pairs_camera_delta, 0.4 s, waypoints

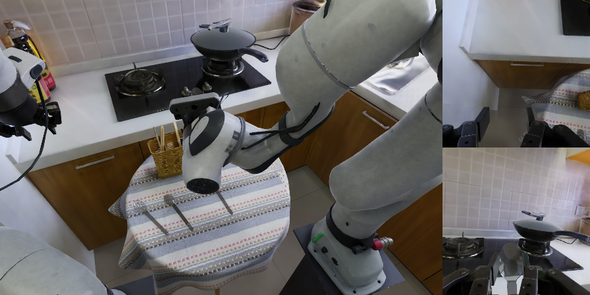R -75 -158 772, -9 -69 72, 99 -16 -3, 33. L -446 -37 619, -22 37 90, 88 -32 35, 50. Camera 791, 0 -68 -73

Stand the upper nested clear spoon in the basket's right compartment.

R: position x=-30 y=-4 z=+17 rotation rx=-0.2 ry=-4.4 rz=+1.4 grip=-33 | L: grip=+1
